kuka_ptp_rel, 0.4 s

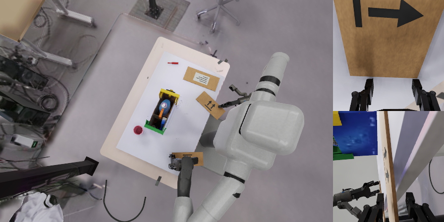R joints -23 60 -79 -82 131 -23 76, 76 -210 1, 77 62 -14, -11 -9 -99, 31. L joints -76 73 126 -131 47 17 -61, 238 278 17, 22 13 -97, -49 87 0, 55. Camera 313 192 1240, 8 -17 -98, -91 -42 0

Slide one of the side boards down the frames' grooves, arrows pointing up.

R: PTP_REL {A1 -0.97, A2 -0.15, A3 1.52, A4 0.06, A5 -0.89, A6 0.42, A7 -0.41}
R: GRIP(29.9)
L: GRIP(55.8)
